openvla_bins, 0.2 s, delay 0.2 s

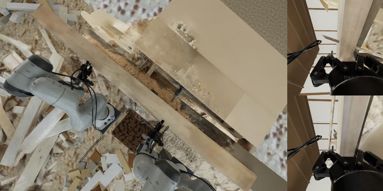R 155 206 1038, 57 -81 14, -1 16 99, 76. L -471 -283 1108, 43 -89 15, 0 16 99, 76. Camera 1094, 0 -14 -99

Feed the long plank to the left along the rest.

128 129 132 128 128 128 218 128 129 132 128 128 128 220
